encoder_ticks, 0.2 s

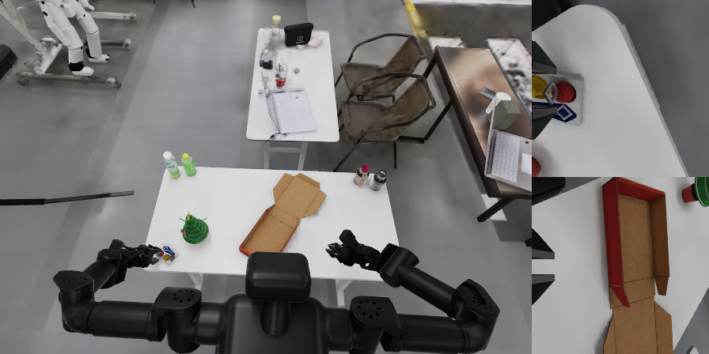R joints -63 -91 99 -128 -56 15 11, 343 -245 157, 41 58 -71, 82 -58 0, 15. L joints -46 89 -93 -86 165 23 16, 325 509 47, 35 -23 -91, 85 -34 41, 32. Camera -103 28 1376, 55 1 -84, 3 -100 1
1334,1013,3172,596,1408,2220,2176,15,1519,3065,985,1073,3926,2305,2226,32

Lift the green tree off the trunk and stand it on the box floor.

1334,1013,3172,596,1408,2220,2176,16,1493,3109,1014,1028,3892,2332,2296,32
